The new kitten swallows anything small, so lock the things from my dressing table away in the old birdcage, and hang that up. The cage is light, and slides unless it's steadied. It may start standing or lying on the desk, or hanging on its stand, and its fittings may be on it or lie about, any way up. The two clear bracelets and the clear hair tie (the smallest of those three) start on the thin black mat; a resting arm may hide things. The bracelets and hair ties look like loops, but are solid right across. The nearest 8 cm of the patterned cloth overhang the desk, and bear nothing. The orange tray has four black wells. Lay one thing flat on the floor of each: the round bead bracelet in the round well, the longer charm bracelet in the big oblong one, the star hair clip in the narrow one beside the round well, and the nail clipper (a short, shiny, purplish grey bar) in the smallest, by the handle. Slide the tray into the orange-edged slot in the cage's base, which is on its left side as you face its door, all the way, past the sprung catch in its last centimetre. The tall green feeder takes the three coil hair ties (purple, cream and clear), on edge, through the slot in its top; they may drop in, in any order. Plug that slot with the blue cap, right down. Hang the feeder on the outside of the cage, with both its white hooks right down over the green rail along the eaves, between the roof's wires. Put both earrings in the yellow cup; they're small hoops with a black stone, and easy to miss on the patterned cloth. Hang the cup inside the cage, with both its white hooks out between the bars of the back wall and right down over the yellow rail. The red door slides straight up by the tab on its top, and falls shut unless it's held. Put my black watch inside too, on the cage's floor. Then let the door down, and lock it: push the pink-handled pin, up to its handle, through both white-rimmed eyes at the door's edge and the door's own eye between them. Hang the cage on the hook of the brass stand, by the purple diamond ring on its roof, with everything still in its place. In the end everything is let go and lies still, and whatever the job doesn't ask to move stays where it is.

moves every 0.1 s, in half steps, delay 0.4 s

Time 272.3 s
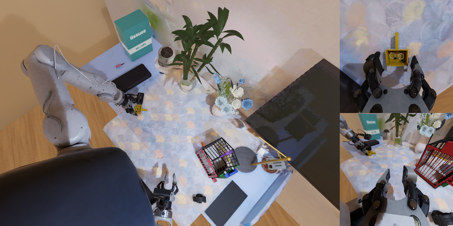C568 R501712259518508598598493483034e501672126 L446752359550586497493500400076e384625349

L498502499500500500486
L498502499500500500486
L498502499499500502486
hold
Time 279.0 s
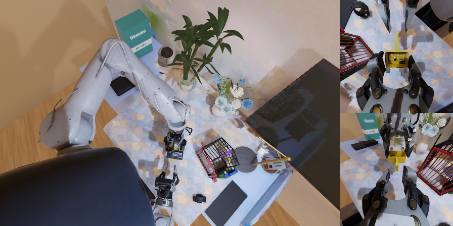C568 R503714268519509598598494482034e501679134 L505713285496585447401505516061e450618351

R507498515
R507500515
R506500512
R505500506501500498466
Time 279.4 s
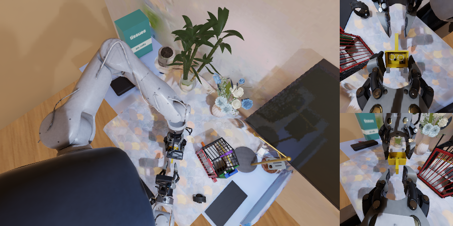C568 R503714272519509598598494482034e501681136 L505713285496585447401505516061e450618351

R506498502500500500466
R504498501500500500480
R502498501501500498493
R503498500501500498493
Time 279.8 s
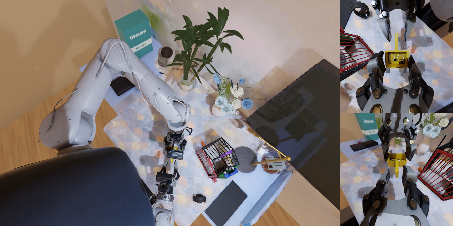C568 R503715274519509598598494482027e502682138 L505713285496585447401505516061e450618351

R502498501500500500493
hold
hold
hold
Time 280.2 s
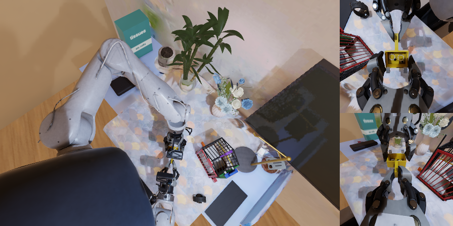C568 R504715274519509598598493482008e502682138 L505713285496585447401505516061e450618351

hold
L500500500500500500524
L500500500500500500524
L500500500500500500518
hold
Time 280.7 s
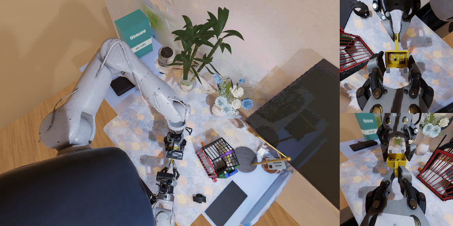C568 R504715274519509598598493482008e502682138 L505713285496585447401505516061e450618351

hold
hold
hold
hold
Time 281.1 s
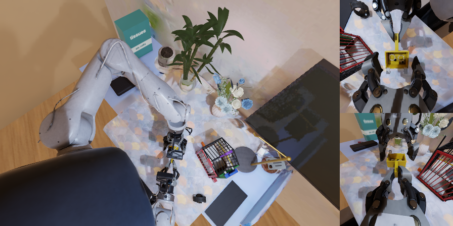C568 R504714274518508598598493482008e502682138 L505713285496585447401505515083e449618351

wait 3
L501474516
L503448531
L508452530
L516452511494486498473e486452495
L522444501489474502473e489444492
R519512484500512500493 L526448494489468505483
R539526469501524498493 L527458482487466505500
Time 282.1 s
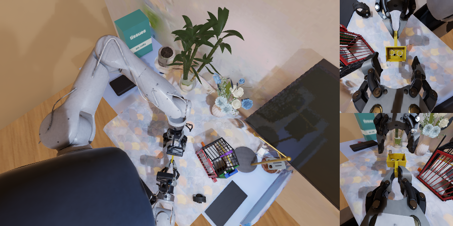C568 R504714274519509598598493482008e502682138 L506706289496585447401505515083e446614352

R545534456502528501493 L522468479485468504500
R548536453500528503493 L523470482488470504500
R536528462500520500493 L514478488492478504500e496480495
R538526460500520500493 L515478486490480503500e496480495
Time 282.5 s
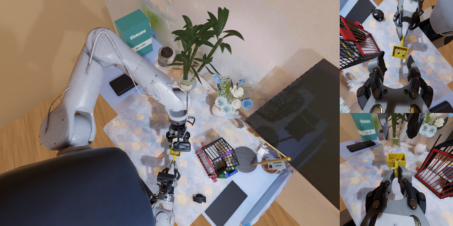C568 R507715272525508597597493476008e501683137 L510697287505580440400503496057e444607351

R548528453502526501493 L517474483488476504500
R539528459500522500493 L515478486490478503500
R538526460500522500493 L515478486490478503500
R545524456503526502493 L519474484489474505500
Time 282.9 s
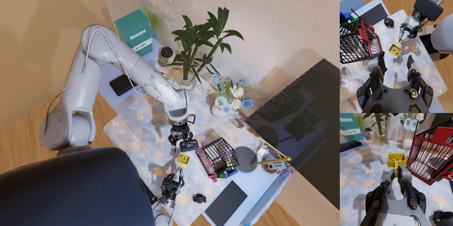C568 R516722263543507590590495457008e496683135 L515691283517573434404498474057e442604351

R536522462503522502493e467510494 L515478486492478504500
R535522464502522501493e465510498 L517476483490476503500
R541524458503524502493 L523468477485468504500
R527516472502516501493 L523472477488464504500
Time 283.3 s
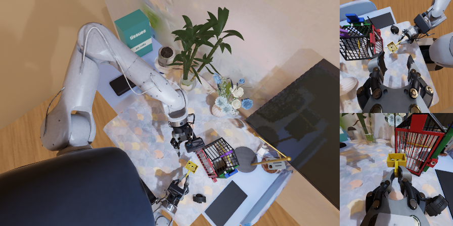C568 R525727253559506581581496441008e492684133 L518685279527568432410493457057e440602351

R507504490 L521482481493464503500
L517496483497464500500
L515506486500464500500
L510514485502464501500
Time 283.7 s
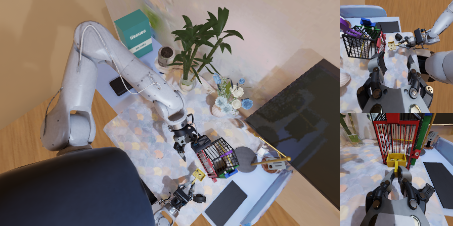C568 R532731246570506572572498430008e487686133 L523680275541564435423486438057e439601351

L509518487503464502500
L508520486503466502500
L509522487504466501500
Re487502498 L510522485504464501500
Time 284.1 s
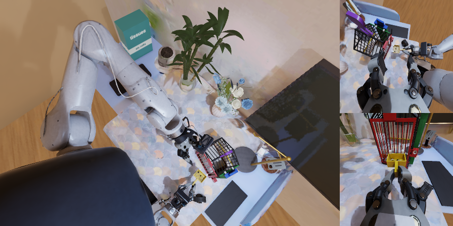C568 R532731246570506571572498430008e486686133 L527681274559563450444486418057e442601350

Re487502498 L510522482503464502500
L510520482503466502500
L511520484503466502500
L514520483502464501500
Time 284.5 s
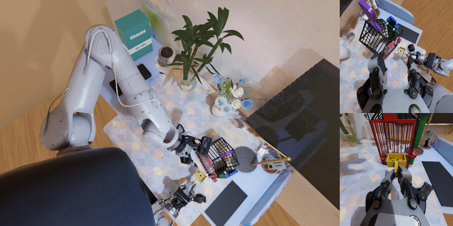C568 R532731246570505571572497430008e486686133 L529684273569565468467489406057e449603348

L514522483502464501500e585474418
L515520489507464500500e582460401
L518518495510462500500e573480407
L512512496507476500500e546486434
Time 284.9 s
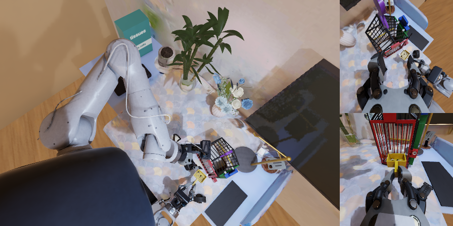C568 R532731246570505571571498430008e485686133 L532689270574567493498491400057e464610340

L510510492504482498500
L513510499504478498500
L509514491502480501500e529480435
L509506494502486501500e519460435
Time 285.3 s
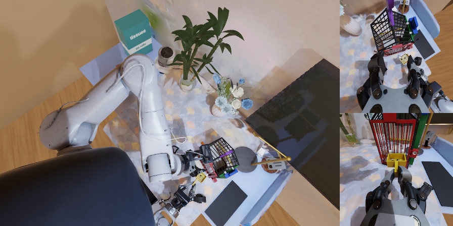C568 R532731246570505571572498430008e485686133 L533693268573567512521495402057e477607325

L513500502507486497500
L510506502504482498500
Re488502499 L508510499503482500500e513478433
Re488502499 L507506497503488500500e505464437
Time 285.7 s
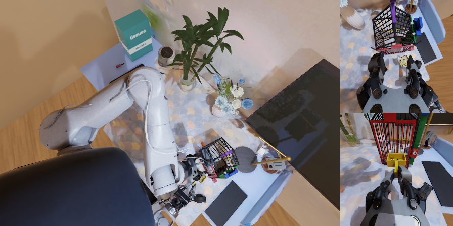C568 R532731246570505571572498430008e485686133 L535695267570567523534496406057e482606316

L509496501
L504498505
L502500504
hold
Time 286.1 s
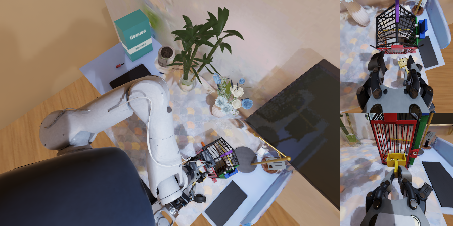C568 R532731246570505572572498430008e484686133 L536696266567567532545498411057e485602306

hold
hold
hold
hold
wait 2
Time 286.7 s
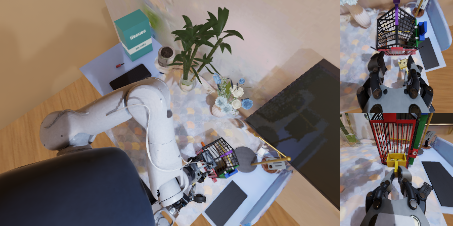C568 R532731246570505571572498430008e483687133 L536696267567566534546499411057e485600302

hold
Le496484488
Le496484488
hold
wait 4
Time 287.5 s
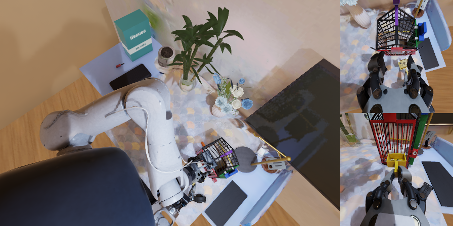C568 R532731246570505571572498430008e483687133 L537696267567566534546499411057e485598300

hold
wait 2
L511508505
L519514508
L518516510
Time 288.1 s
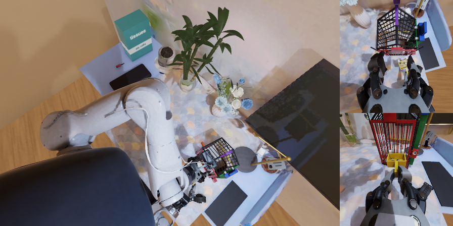C568 R532731246570505571572498430008e483687133 L537696267567566534546499411057e485599300

L511512505e501494488
L508510506e500492486
L511506505
L511508505
L509510504
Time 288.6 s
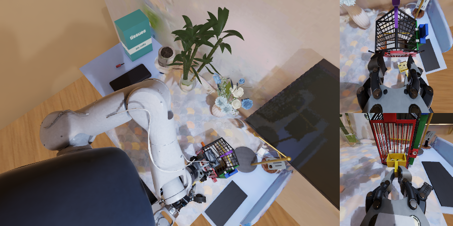C568 R532731246570505571572498430008e483687133 L540698268567566534546499411057e485600300

L508512506
L507510505
L503506502499500502471e500496493
L501502498499500502471e500494493
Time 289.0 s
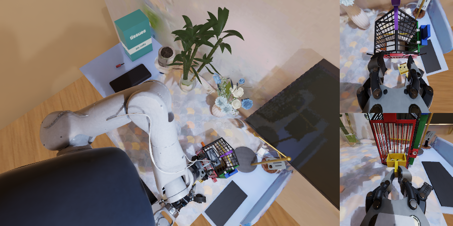C568 R532731246570505571572498430008e483687133 L542700269567566534546499411057e485600299

L503498500500500500482
L502498501500500500492
L502498501501500498492
L500498500501500498492
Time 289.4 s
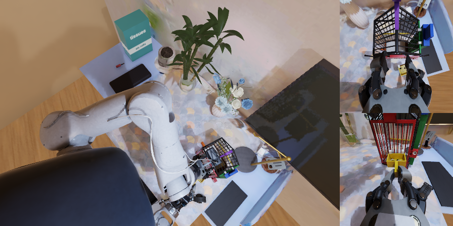C568 R532731246570505571572498430008e483687133 L543702270567567533546499411041e486600298

hold
hold
hold
hold
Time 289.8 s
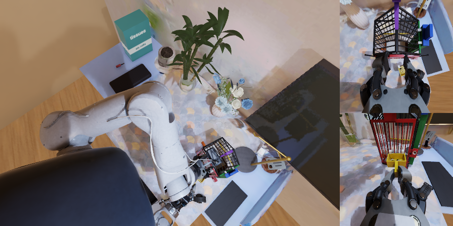C568 R532731246570505571572498430008e483687133 L543701270567566534546499411036e486600298

L500472500
L500442500
L501420498
L501412498
L500410500e451420493
L502410501e444416483
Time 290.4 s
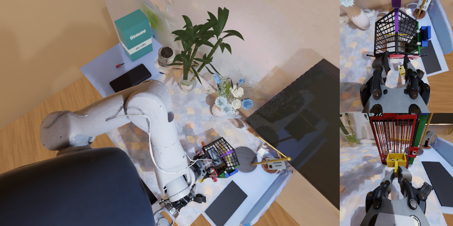C568 R532731246570505571572498430008e483687133 L543698270567566534546499411036e484597298

L504412501
L504416501
L503450500e465462490
L503480500e481478485
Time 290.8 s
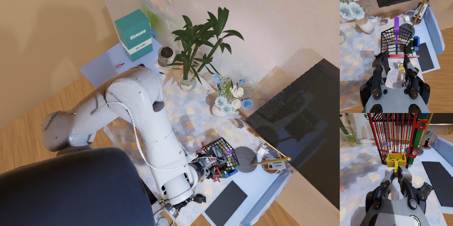C568 R532731246570505571572498430008e483687133 L542679270566567534546499411036e476583299

L502496501
hold
hold
R517498524500508500493
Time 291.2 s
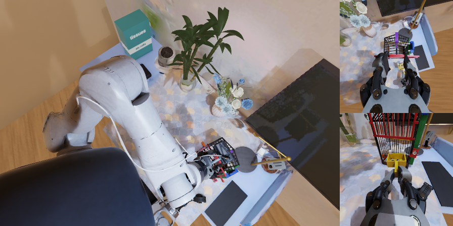C568 R532731246570505571572498430008e483687133 L542669270567566534546499411036e469575298

R537494548502518501493
R526488540503512500493
R527488541503512500493
R538496546500518500493e480538564
R531490546503514500493e473534559
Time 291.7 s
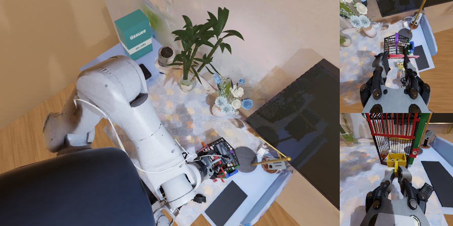C568 R535731249574506567567498426008e483689137 L543669270567566534546499411036e469575297

R536492542502516501493
R539498545499518502493
R530490538503512500493
R527490531503510500493e476516549
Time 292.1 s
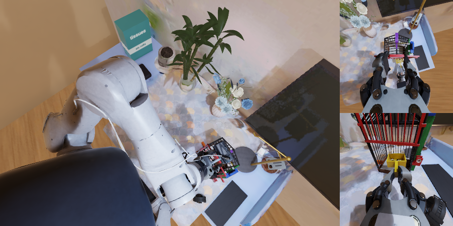C568 R541729258580505560560498420008e481696148 L543669270567566534546499411036e469575297

R532496525500512500493e472516551
R527500524502512501493
R516500516502506501493
R517496514500504500493
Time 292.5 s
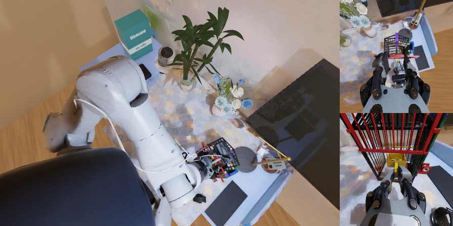C568 R546729264585506553553498415008e479699158 L543669270567566534546499411036e469575297

R518498513500506500493e479506529
R518496513e473506532
R511502508502506501493
R510502507
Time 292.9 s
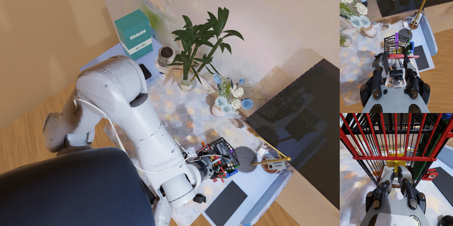C568 R551729268588506547547498412008e475702166 L543669270567566534546499411036e469575297

R509500509500504500493
R513496509e483502525
R511496508500504500493e477502526
R506504502
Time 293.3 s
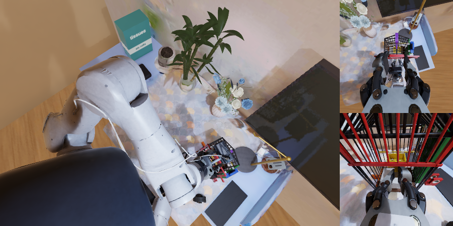C568 R553729270589506545545498411008e473702171 L543669270567566534546499411036e469575297

hold
hold
hold
hold
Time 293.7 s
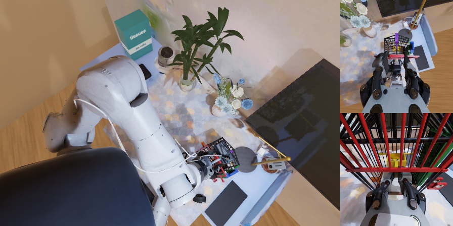C568 R555728272590506543543498410008e470703175 L543669270567566534546499411036e469575297

R506500502
R514504505
R517502507
R516500509
R508498506e488500514
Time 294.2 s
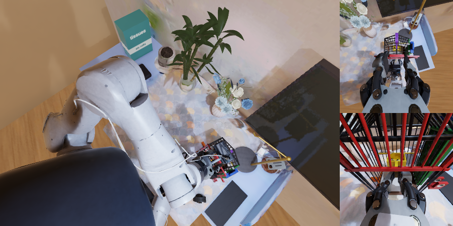C568 R556729272590506542543498410008e470703176 L543669270567566534546499411036e469575297

R508502503e482500515
R504512501
R504516501
R502514501
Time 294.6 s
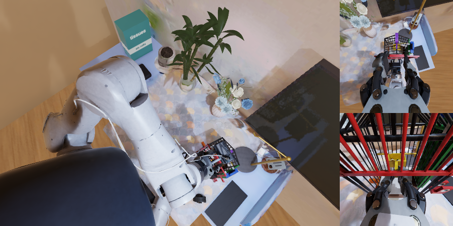C568 R558729273590505543543498410008e471703177 L543669270567566534546499411036e469575297

R500510500
R500506500
R499504502
hold
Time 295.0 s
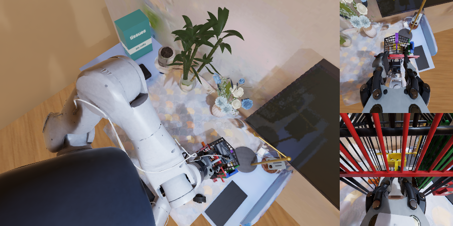C568 R559731273590506542543498410008e469702179 L543669270567566534546499411036e469575297

hold
hold
hold
hold
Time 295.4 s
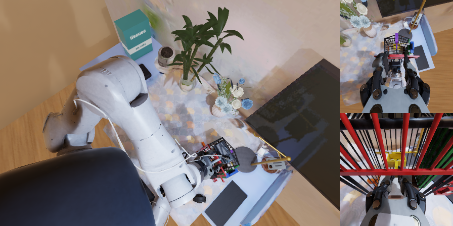C568 R559732273590506542542498409008e469702180 L543669270567566534546499411036e469575297

hold
R500500500499500502523
R500500500499500502523
R500498500500500500517
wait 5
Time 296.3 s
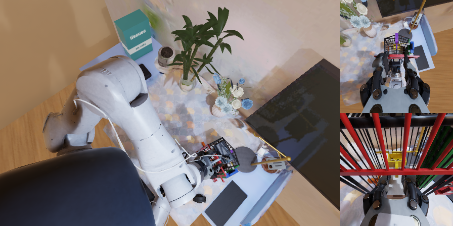C568 R559732274590507542542499409029e469702179 L543669270567566534546499411036e469575297

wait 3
R474500484500498500500
R447498470498494499500
R451504473
R456502465500486500500
R454494453502476501500e478488409
R460500450499478502500
R467500443495492511519
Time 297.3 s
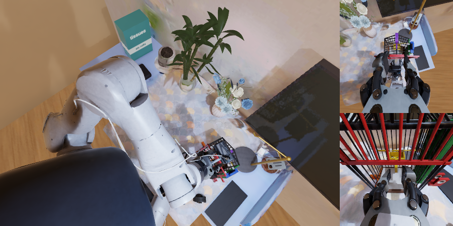C568 R552731270589506544545498411029e466702172 L543669270567566534546499411036e469575297

R466498437492502521519
R474494453496504517511
R479496456495510518500
R480498449492520526500
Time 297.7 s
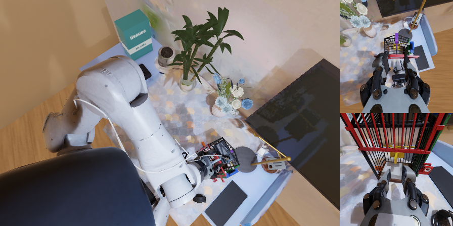C568 R545730263583508555556499417033e463700160 L543669270567566534546499411036e469575297

R475492446491522530500
R473492447491522530500
R476494451492522529500e439488511
R475498456494520530500e428488526
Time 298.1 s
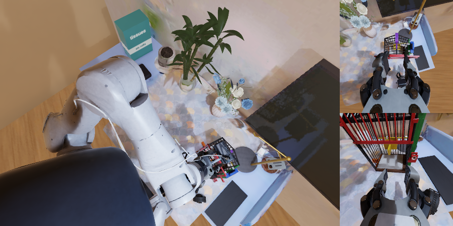C568 R540730250584526547548502412047e457697151 L543669270567566534546499411036e469575297

R482506453493526534500
R488510458493526531500
R494510467492524529500e454500558
R496510471492522529500e446498574
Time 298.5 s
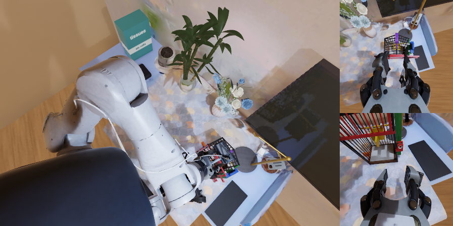C568 R534730240582547532534504406047e450695151 L543669270567566534546499411036e469575297

R495508482498516520500
R499506484499514516500
R497512481496514517500e483498542
R501502491499510509500e497502522 Le500500503
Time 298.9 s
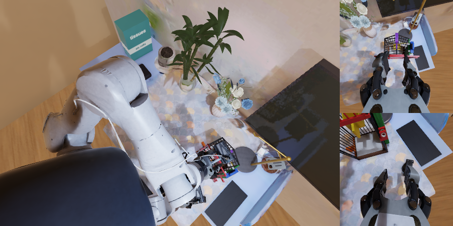C568 R531732231573567514517502401047e442695159 L543669270567566534546499411036e469575297

R497504490499508509500
R500504490496506509500
R500504490498508510500
R501504491499508509500
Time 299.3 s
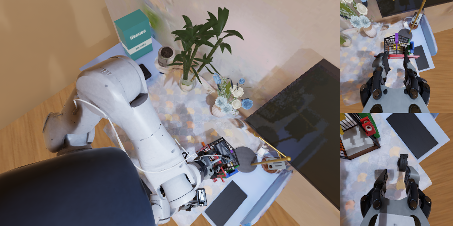C568 R530734228567574506508502400047e438695167 L543669270567566534546499411036e469575297

R500506490499508509500
R500506490498508510500
R499504492498508510500
R502502497499504504500
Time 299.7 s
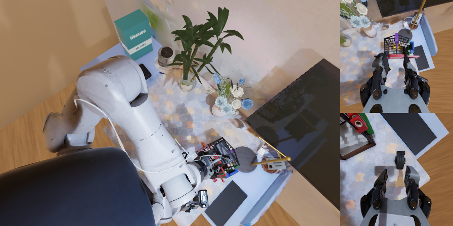C568 R529735226562578501503499400047e439695170 L543669270567566534546499411036e469575297

hold
hold
hold
R508514499
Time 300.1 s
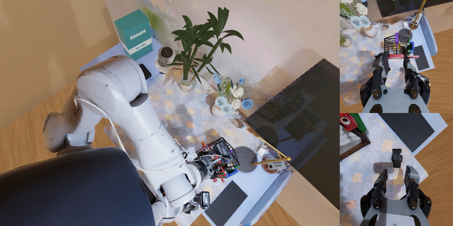C568 R529736224557582497499498400047e439696173 L543669270567566534546499411036e469575298

R517524497
R517526493e487494522
R511514495e477490530
R500514500
R504514501
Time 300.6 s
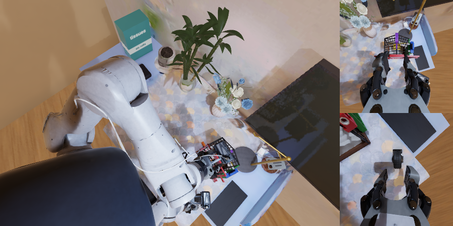C568 R530738224557582498499498400047e439695174 L543669270567566534546499411036e469575298

R508514499
R510512500
R508512499
R508512499
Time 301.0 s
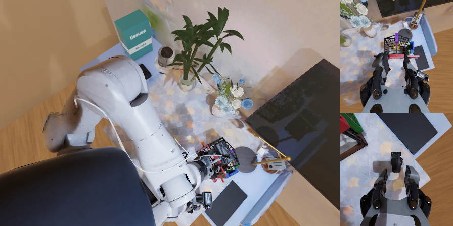C568 R532741224557582498499498400047e438695177 L543669270567566534546499411036e469575298

R508510499
R506506499500500500466
R501502498500500500466
R500500500500500500478
